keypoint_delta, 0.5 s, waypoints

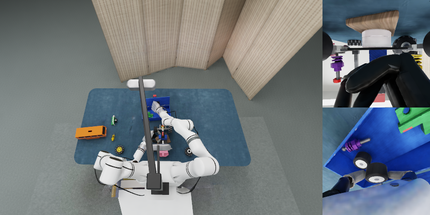R -21 1220 651, 38 89 25, -78 16 61, 42, tips -2 89 131, -16 126 153, -14 79 81, -30 80 71, -46 83 61. L -23 1209 383, 95 31 3, -3 0 100, 30, tips 0 91 122, 20 121 148, 18 80 81, 34 81 71, 54 79 71. Camera 1288, -1 88 48, 100 1 0

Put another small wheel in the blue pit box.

R498522497468506526533493474t500499501i500500500l500500500 L500500500501500470499500530t500500501i500500500l500500500
